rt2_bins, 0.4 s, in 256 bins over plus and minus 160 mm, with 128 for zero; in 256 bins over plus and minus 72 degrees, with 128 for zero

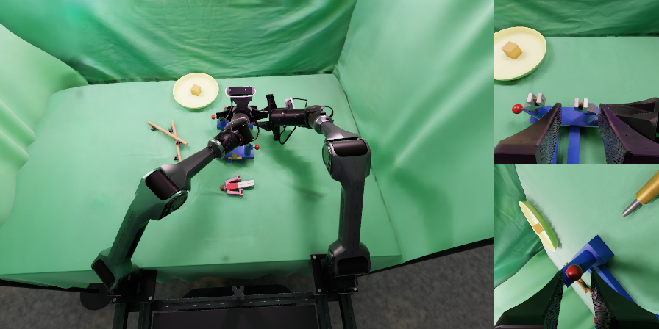R 516 -100 66, 35 79 -50, -64 -19 -75, 30. L 509 -46 125, 77 -1 -64, 0 -100 0, 42. Camera -89 -36 883, 45 -2 -89, -3 -100 1

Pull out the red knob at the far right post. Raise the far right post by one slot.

0 129 130 126 128 128 128 177 134 127 122 127 127 128 147
